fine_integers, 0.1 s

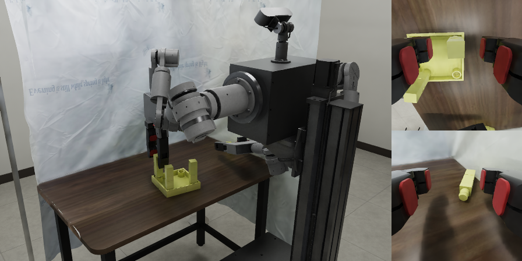R 465 -233 64, 89 -35 -31, -37 -93 -2, 106. L 453 220 115, 1 0 -100, 97 -26 1, 106. Camera -774 1028 784, 72 -60 -34, -64 -77 0
46501,-23330,6396,23418,-4661,17078,10600,45327,22036,11532,24888,19065,171,10600

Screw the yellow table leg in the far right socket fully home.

46515,-23307,6386,23424,-4655,17078,10583,45302,22054,11543,24016,20178,198,10600
